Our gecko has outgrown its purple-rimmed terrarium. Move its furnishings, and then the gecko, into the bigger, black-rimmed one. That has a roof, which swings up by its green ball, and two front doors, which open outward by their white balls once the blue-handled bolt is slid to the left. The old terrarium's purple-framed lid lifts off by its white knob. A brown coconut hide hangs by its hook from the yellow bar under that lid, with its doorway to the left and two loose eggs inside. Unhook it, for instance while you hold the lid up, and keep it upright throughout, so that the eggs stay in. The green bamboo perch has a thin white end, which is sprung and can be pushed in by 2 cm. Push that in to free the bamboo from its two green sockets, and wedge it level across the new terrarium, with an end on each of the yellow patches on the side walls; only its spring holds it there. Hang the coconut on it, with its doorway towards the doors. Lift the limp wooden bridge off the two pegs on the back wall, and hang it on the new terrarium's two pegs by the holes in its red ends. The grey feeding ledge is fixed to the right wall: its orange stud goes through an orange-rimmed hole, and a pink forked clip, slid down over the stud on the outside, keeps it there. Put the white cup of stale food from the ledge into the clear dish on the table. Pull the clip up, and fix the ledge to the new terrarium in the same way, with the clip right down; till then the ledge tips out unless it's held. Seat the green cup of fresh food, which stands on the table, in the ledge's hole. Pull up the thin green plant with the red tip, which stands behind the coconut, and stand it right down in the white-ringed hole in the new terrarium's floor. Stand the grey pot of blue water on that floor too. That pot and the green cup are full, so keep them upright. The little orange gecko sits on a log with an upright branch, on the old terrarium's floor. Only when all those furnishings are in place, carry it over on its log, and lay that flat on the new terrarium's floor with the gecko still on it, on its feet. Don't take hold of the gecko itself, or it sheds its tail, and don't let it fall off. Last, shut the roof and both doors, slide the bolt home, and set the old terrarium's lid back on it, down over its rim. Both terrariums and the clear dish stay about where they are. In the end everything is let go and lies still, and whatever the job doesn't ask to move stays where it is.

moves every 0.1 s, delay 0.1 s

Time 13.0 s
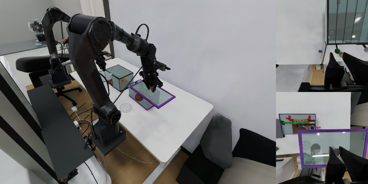C538 R519602387518597515563500423022 L430628488511599510568500427033

L508507503502499498500
L505503502
L504501501
L504500501
L504500501
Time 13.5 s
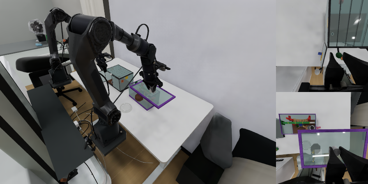C538 R519602387518597515563500423022 L430629488511599511569500428033

L504500501
L504500501
L503500500
hold
hold
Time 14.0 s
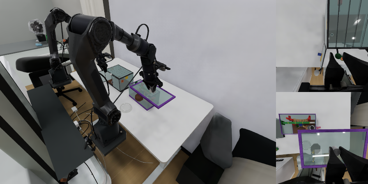C538 R519602387518597515563500423022 L431629488512599512569500427033

hold
hold
L500500500500500500466
L500500500500500500466
L500500500500500500481
